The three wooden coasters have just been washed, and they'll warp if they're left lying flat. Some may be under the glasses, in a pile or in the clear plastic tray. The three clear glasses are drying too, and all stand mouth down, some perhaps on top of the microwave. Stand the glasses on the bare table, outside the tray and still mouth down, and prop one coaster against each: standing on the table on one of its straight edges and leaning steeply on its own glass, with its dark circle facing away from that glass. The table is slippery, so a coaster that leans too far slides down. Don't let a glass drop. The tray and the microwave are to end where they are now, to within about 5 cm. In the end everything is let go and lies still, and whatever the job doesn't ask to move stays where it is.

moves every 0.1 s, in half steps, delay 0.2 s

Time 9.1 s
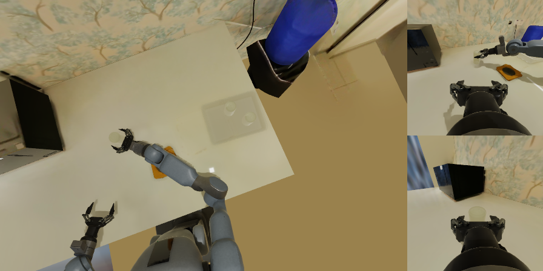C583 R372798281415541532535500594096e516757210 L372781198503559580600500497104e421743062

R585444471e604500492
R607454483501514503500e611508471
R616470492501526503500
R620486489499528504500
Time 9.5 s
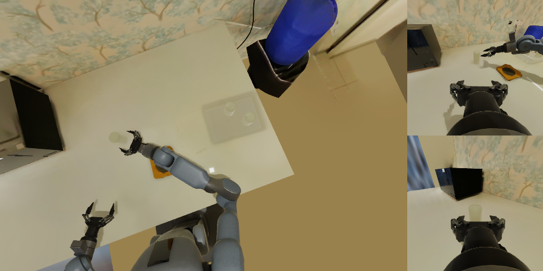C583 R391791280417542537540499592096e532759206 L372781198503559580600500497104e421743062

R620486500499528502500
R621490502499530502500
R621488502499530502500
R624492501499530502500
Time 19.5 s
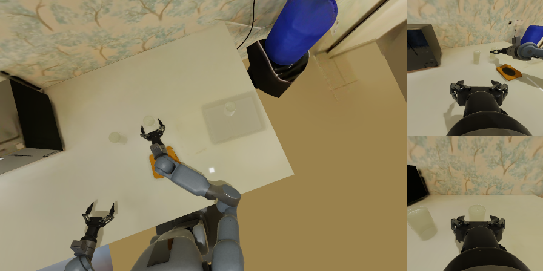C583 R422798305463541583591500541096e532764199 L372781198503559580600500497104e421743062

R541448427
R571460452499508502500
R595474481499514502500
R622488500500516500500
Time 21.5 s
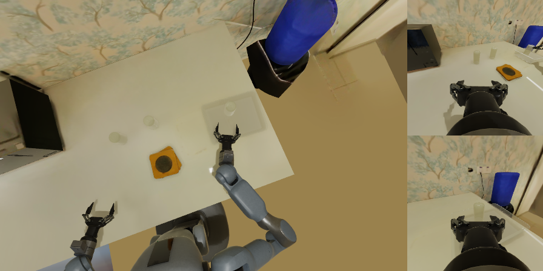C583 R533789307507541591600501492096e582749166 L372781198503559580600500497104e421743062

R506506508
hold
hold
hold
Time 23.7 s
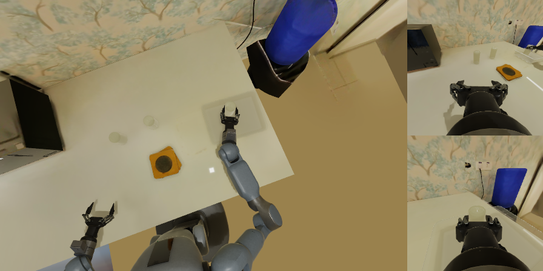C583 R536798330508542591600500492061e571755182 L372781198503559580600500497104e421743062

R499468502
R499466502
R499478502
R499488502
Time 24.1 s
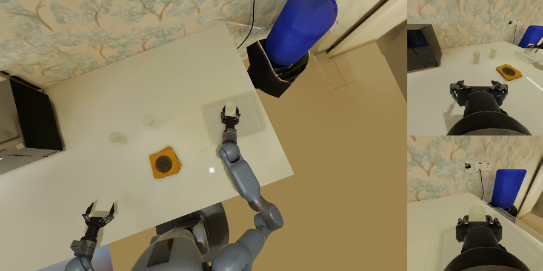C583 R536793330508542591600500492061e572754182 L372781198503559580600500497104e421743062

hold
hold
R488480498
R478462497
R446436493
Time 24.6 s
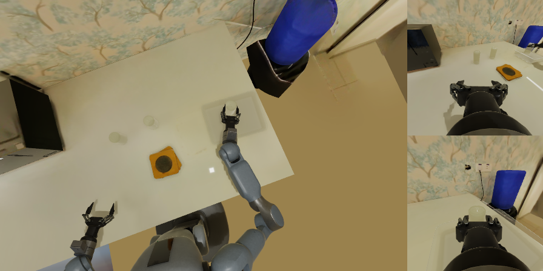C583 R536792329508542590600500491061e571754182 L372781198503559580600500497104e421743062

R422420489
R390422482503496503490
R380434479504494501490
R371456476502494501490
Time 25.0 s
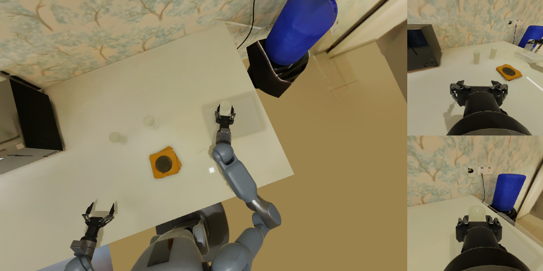C583 R523780327509542590600500491061e567757185 L372781198503559580600500497104e421743062

R371472476
R369498476
R373516475501496503490
R385544477e439518511
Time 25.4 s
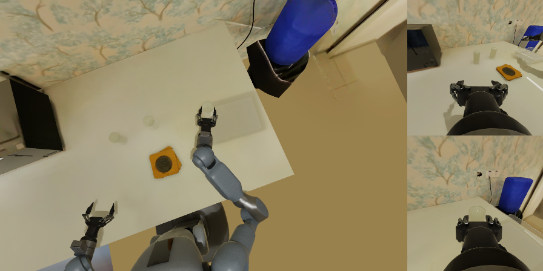C583 R497774321507541591600500493061e554762189 L372781198503559580600500497104e421743062

R397562481e442516508
R425570486
R449570489500498500490
R480562498
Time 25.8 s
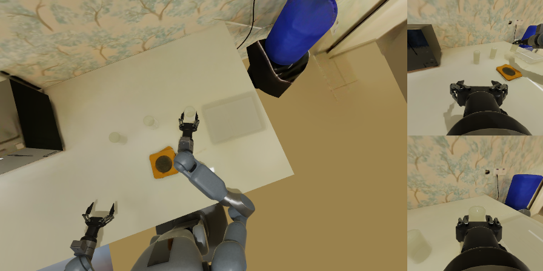C583 R476786317504541591600501495061e542766190 L372781198503559580600500497104e421743062

R492560497
R499542497
R498526499
R496516501
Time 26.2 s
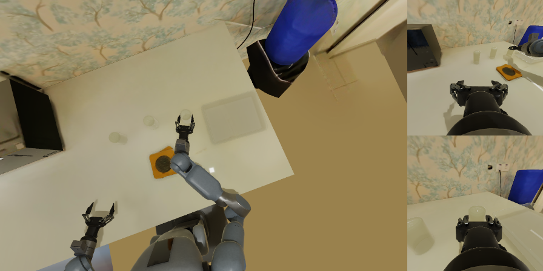C583 R474797316505541591600501495061e539767189 L372781198503559580600500497104e421743062

R496514499
R496508499500498500535e506494508
R496504499498498499535e508494509
R500502500499500497531
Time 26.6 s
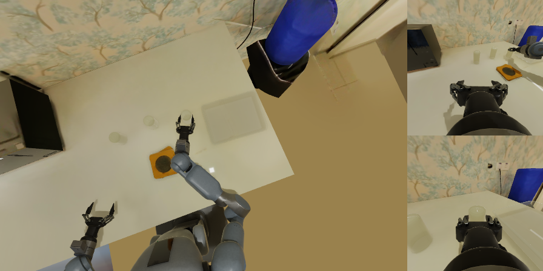C583 R473799317504541591600501495065e539767189 L372781198503559580600500497104e421743062

R498500499500500500513
R496502499
R496502499
hold
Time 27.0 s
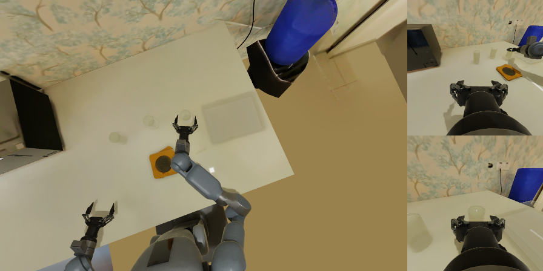C583 R473799317504541591600501495096e540767190 L372781198503559580600500497104e421743063

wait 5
R498490480 L511504512501496492493
R498478461 L522508524503490486493
R495464437 L537510542504484476483e504516514
R495454425 L550512552504480468487e503520518
R492464436496496501500 L554514554504482468480
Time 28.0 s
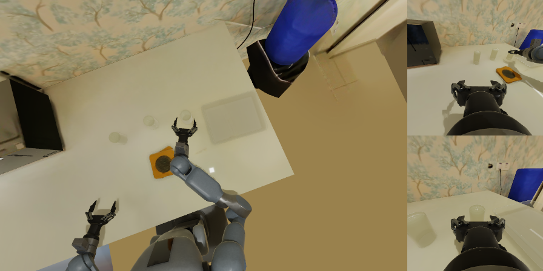C583 R473795310505541591600500495096e541768187 L375783202503558581599489505095e422745065

R494478456491494501500 L554514554504482468487
R495486456478492503483 L550522546496486473479e411488494
R490492446465488503483 L549526542489490477485
R490486442463486504473 L554528539481494481475
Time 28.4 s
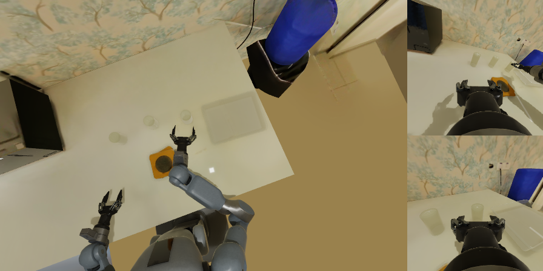C583 R471792296499554584600501501087e544768182 L387787214504557582591464520069e410747068

R485488436458484505482e510490522 L559524545477494482482e361514557
R483490436456484506474e537466565 L557522544475498485477e364520581
R490482446461484504482 L553518543477504488485
R491486444461482502473 L547520543475510494482
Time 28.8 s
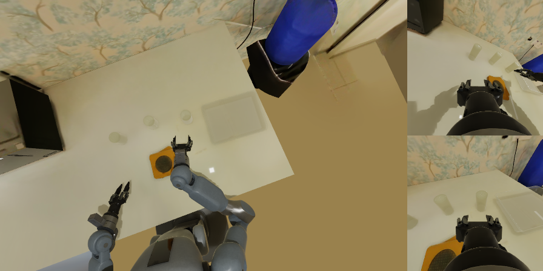C583 R467793282489577563599507510061e547765187 L397792221509568572585457530045e388749078

R488490441459482503481e576398614 L546520545474514496488e388512634
R493490445459484503476e579378619 L542518544473516498485e398500641
R503490453462484500485 L537520542471516499490
R493496445460484501488 L528514537475514500492
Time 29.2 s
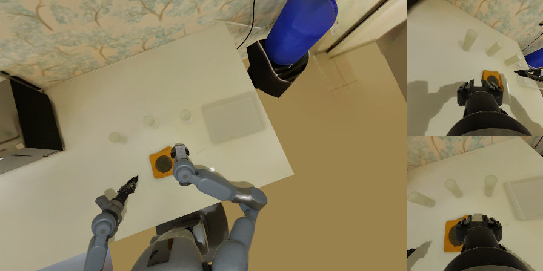C583 R463792265478593528596517521028e557748207 L409798229520583553586460531024e367753105

R491500444458484501495e512432552 L522512530478512501500e458488608
R497504463466486501500 L521514526474514502500e457476618
R501510479472490501500 L520516528469516504500
R496532482483496501500e501476517 L521516532466516506500
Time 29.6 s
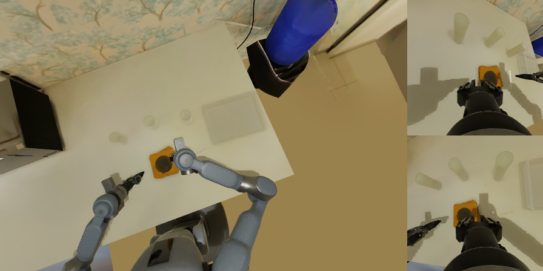C583 R460792254474597501593525526020e561737217 L415800233525590536589464529018e359752128

R490544486e502480513 L525518532465516503500e483454642
R497550489 L512514527475512504500e483450608
R497548497 L499512521484506505500
R497530497e496494507 L503508509491502501500
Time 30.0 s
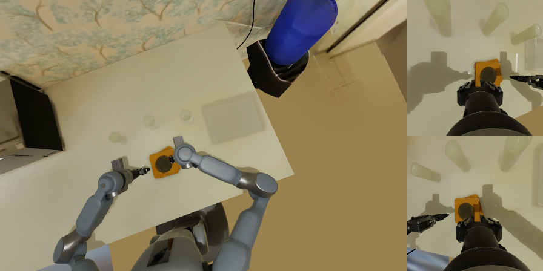C583 R459801251474596493593527526020e561733220 L421803239525596510593473525018e356746153

R499510496e501486511 L500502506e495486515
R504496508 Le491486508
R503498505
hold
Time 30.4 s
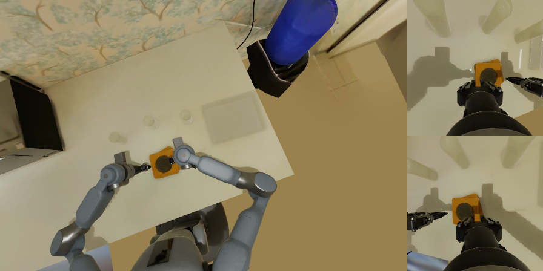C583 R458804250474596493593527526020e561733220 L421804240525597508593474525018e356743158

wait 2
R498518512 L499518510
R492534523503500499500 L497536522502500501500
R489544522504500499500e487492515 L496544526504502501500e485472518
R488544517504500499500e490484518 L494544525506502502500e485470518
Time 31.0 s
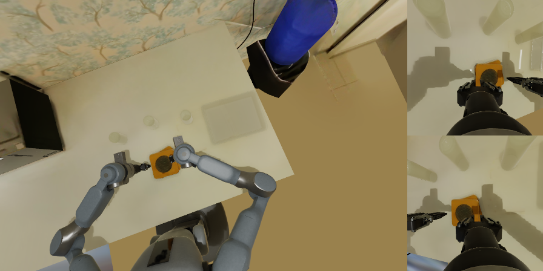C583 R458807254474596494593526526020e560733221 L422807242525596508593473525018e355742159

R499528516 L491530516
R497516508 L497518503
R494512500e499476516 L501512504e489476513
R494512498e499468521 L504512501e485468518
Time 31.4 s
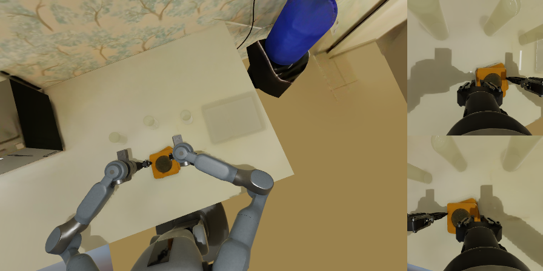C583 R456813256475597496593526526020e558731223 L420813245525596511593474524018e353738162

R495506503 L501506503
R490502499 L509504503
R485502495 L514504503e497478522
R484502492e489478520 L516504501e494470525
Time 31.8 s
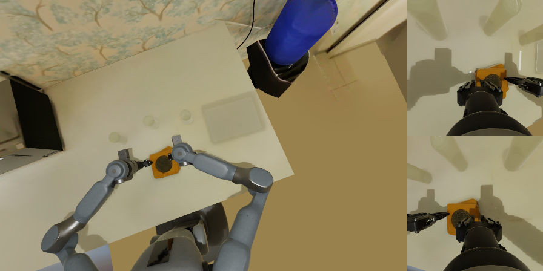C583 R454814256474597496593526526020e557728226 L422814246525596511593473524018e352734164

R485498493e493468521 L511500499
R488492492 L512494496
R489482490 L512484496
R490472492 L511474497e489468513
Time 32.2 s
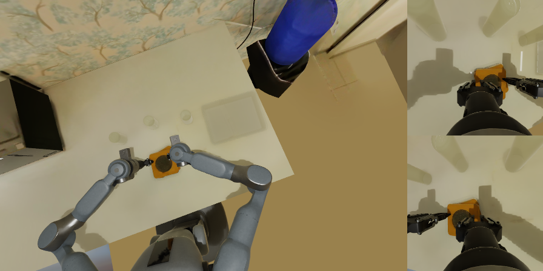C583 R454814256476597497593524526020e556724229 L423814247523597511593475525018e350729168

R489462496e504468512 L510464501e486460516
R489458496e504464514 L510460501
R489474496 L511474499
R489490494 L511490499
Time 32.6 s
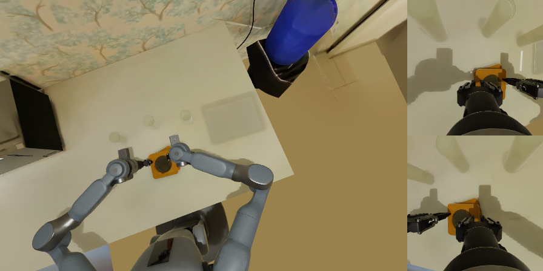C583 R454808256476597496593524526020e556721230 L422809247523597511593475525018e349726169

R490496492 L511494499
R490496492 L511496499
R490496492 L511496499
R492496493 L511494499
R492496493 L511496499
R491498495 L511496499
R493498496 L511496499
R493498496 L511496499
R493498496 L511496499
R493498496 L511496499
R493498496 L511496499
R493498496 L511496499
R493498496 L511496499
R493498496 L511496499
R497482501508500503500 L516482508509502499500
R503466509517502506500 L520468515519504500500
R514446521532504506500 L532448530534508501500
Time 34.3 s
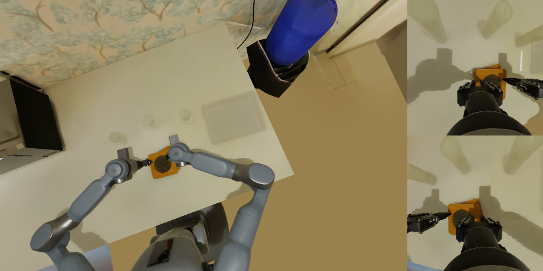C583 R454806257475597501593524527020e560718229 L423806248522596515594475523018e348724168

R522432528542506508500 L541438537541510503500e487486487
R532436530546504507500 L550442540543512504500e493492496
R538444532546504507500 L554448545547512505500
R546462534546506509500 L563464550547510505500
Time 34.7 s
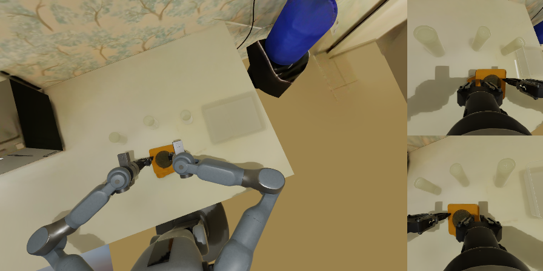C583 R460793266472590532594519529020e570715224 L429795259520588543596473510018e347725167

R553476538546506507500 L572478551545512504500
R558486540544506506500 L575486552545512504500
R558490542544506506500 L574490556545512504500
R560494543544508506500e538516447 L576494557543512504500
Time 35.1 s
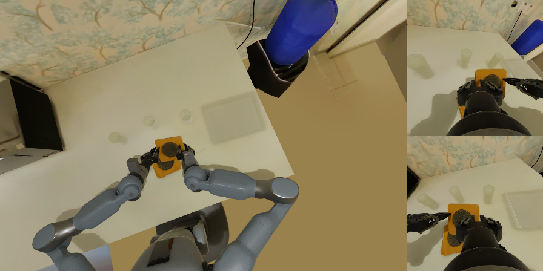C583 R472786277470571564595514529020e581714214 L440788273519568571597478494018e352730169

R554496541544506506500e530522453 L572496557543512504500e549556512
R546506540540506505500 L563502552541510503500e546556507
R535514539538504506500 L552512547537508502500
R522524543534504505500 L538522551534510505500
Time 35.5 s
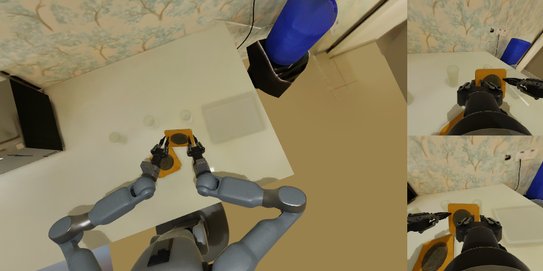C583 R483784287472547584596509527020e586717208 L451786285522545587597485483019e359737172

R513534549533504502500 L530530554532510506500
R503530541527502502500 L520530547526506504500
R500530532521502501500 L516530535518506502500e537532504
R494516517513500500500e483534494 L512520515509504503500e522522497
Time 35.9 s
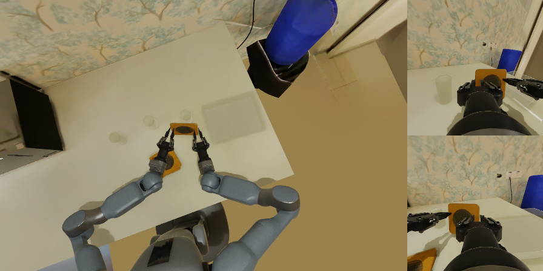C583 R488789296475525593597506525021e583724207 L455789297525524594597493476019e366743174

R492508504e495518490 L509512499
R496498501 L514502496
R494496500 L512502496
R494496500 L512502496
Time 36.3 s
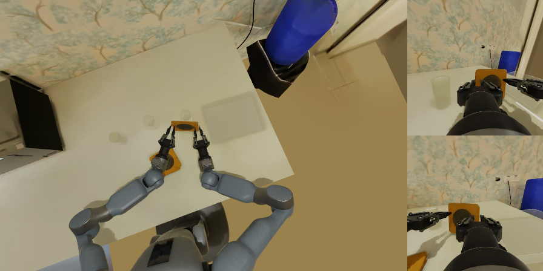C583 R488791298475521595597505524021e580729206 L455791299525520595597495475019e369746175

R492498497 L512500496
R494498498 L512502496
R494498498 L510500495
R494498498 L510500495
R494498498 L510500495
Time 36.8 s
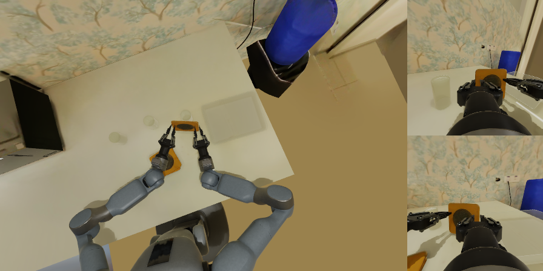C583 R488791298475521595597505524021e580729206 L456791299525520595597496475019e370746175

R494498498 L510500495
R494498498 L510500495
R494498498 L510500495
R493502508498498499500 L511506506499504497500
R492506516496500499500 L510512514495504496500
R492504518496500501500 L510508516
R491504514 L508504513
R491504508 L508506507
R492504504 L507506504
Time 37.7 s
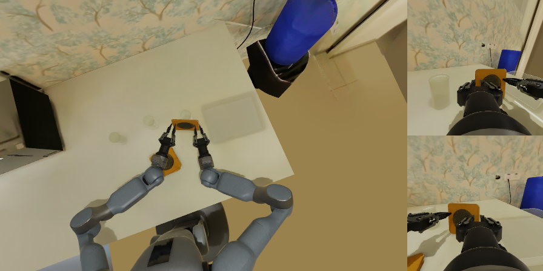C583 R488793301476524594597505524021e580729207 L456794302526522594596494474019e371747176

R497502501 L502502501
R504500499 L498502499
Re506506487 L499502497
R507500498e507506485 L494500498
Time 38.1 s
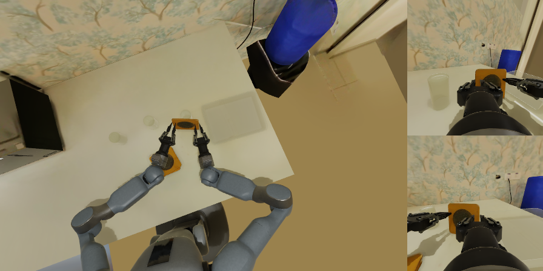C583 R488794302475523594597505524021e580729207 L456795302527522594596494474019e371747176

R509500497 L489500496
R516500497 L485500495
R520500498 L482502496
R521502501 L484502499
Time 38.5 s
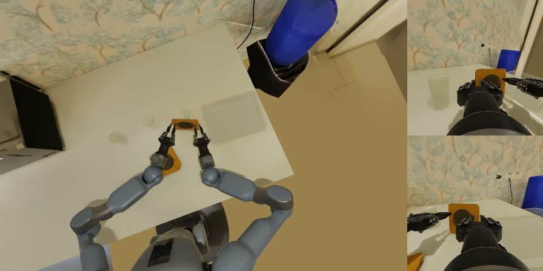C583 R488793301474523594596506526020e581730205 L456794302528522593596493472019e370746176

R518504502 L482504503
R516504501 L486504504
R514504503 L484504503
R514502503 L484504503
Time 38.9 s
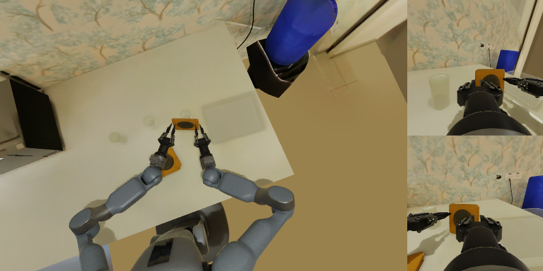C583 R489793301473523594596506526020e581729205 L455794301529521593596493472018e369746175

R516502503 L484504503
R516504503 L489502503
R512504502 L491502501
R506502500 L496502501
R504502501
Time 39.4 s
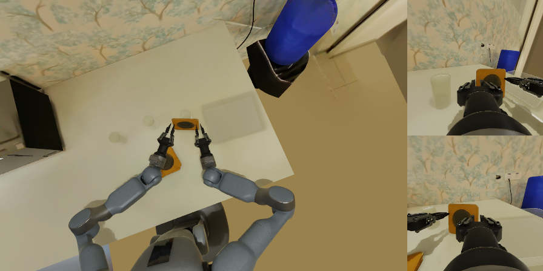C583 R490793301474523594597506525020e582729205 L454794301528522594596493473018e369746175

hold
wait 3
R508492477 L494492481
R513484456 L487486462
R504468442494496498500 L487484449498500499500
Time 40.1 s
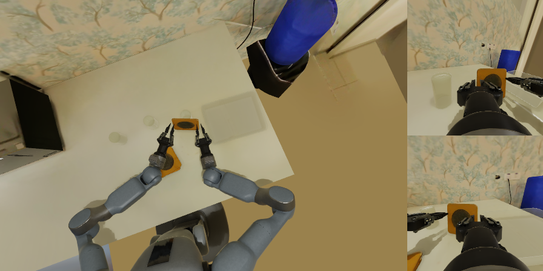C583 R492792299475523594597505524020e584727203 L452794299527522594596494474018e367745173

R494454441488494498500 L493486445
R474418451474488496500 L492488447487498496500
R452390459463482492500e542426482 L489494450477492492500
R441378468470482494500e527446490 L485486444470488490500e477498463
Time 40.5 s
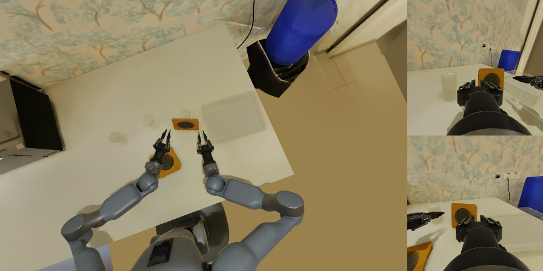C583 R492784287473541587596504528020e590718200 L447793289524529593597491478018e361744166

R440404463473484498500 L478494432462486487500e476498458
R457444471476486496500 L475490429460484487500
R469460486482488496500 L477490429460484487500
R467480479471486492500 L476488431462484487500
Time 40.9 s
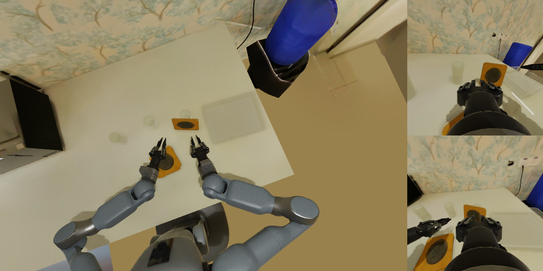C583 R483770281466557575593507537020e593710201 L441794277517550585598480492018e356742161

R456482473463482490500 L475492430460484487500
R453482478461480491500 L474490432460484487500e492500480
R456494475459482491500 L471488436462484487500e494500481
R466498487469486492500 L470494433462484487500
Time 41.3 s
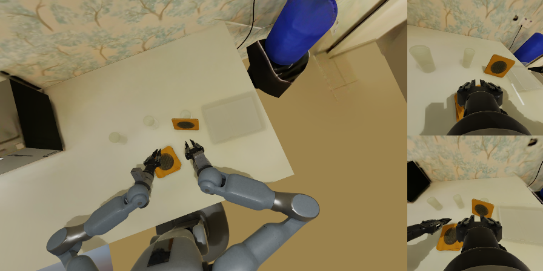C583 R474770272463581546588513547020e588709208 L434794260512576564594471516018e353740157

R473502493475488492500 L467496434461484489500
R473524487477490492500 L468494439461484489500
R464540482477490494500e462452553 L467494441461484489500
R463578471467486491500e443418570 L471502459467486491500
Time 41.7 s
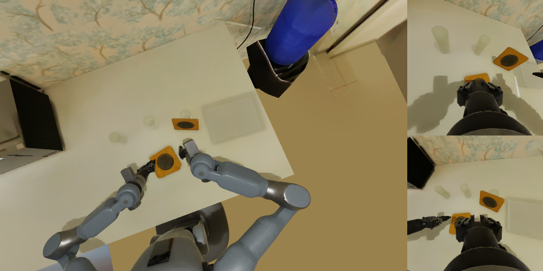C583 R468772269464589528584518551020e580706218 L428795246513590542589471534018e351738156

R462602475464484488500 L478510476473486493500e487470519
R472614484471488486500 L488528485486492497500e485472512
R478614491480492489500e413478553 L490542492
R485588493491496495500 L503548491
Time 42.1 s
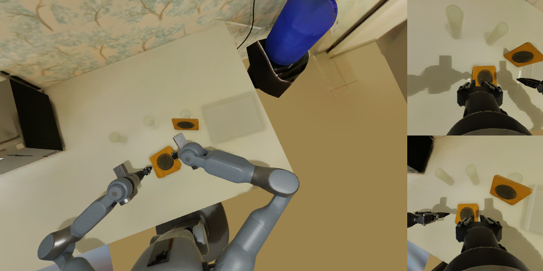C583 R459795260469595499579527555020e566695231 L424798239515595526584474547018e349735157

R496562501 L507546498
R496528501 L506526502e499496508
R497510497e487488506 L501510498e496490507
R496498501e492484506 L497498503
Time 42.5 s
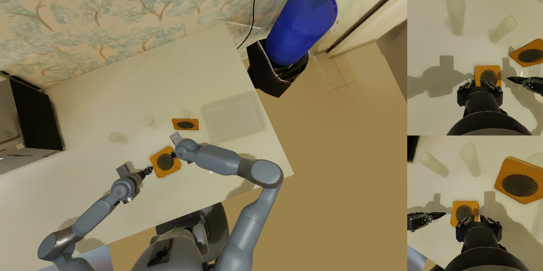C583 R458806259471596497579526555020e558695236 L425806238515596525584475547018e349735157

R497496503
hold
hold
hold
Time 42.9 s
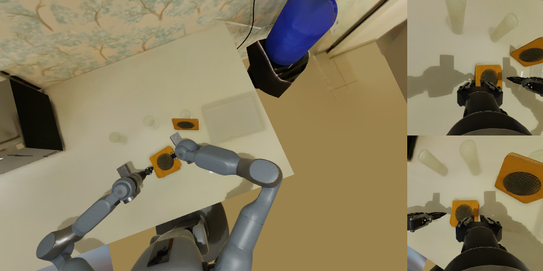C583 R457806260470595497579526555020e555694237 L425806239515595526584474547018e349734157

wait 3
R493516508 L496518511
R486534516 L491536522
R485546520499502497500e456502519 L489546522498500499500
R485546520e451496520 L489546522
R492528516 L492532512
R501516511 L497520503
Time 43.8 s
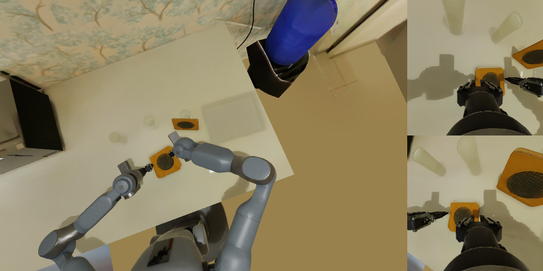C583 R453813262471596496580526554020e551695239 L423813243515595526585474547018e350735158

R501514503e483482507 L503514499
R499516497e476476509 L504514499e499496504
R496506499 L510510501e501496509
R491502495 L513504506
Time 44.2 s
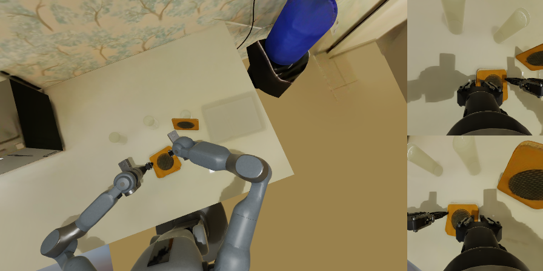C583 R453816263471596497580526554020e546694241 L423816244515595526584474547018e351736159

R488502492 L515504505
R485502489e474478508 L513504504
R489498490e475470506 L510500501
R492494487 L511496499
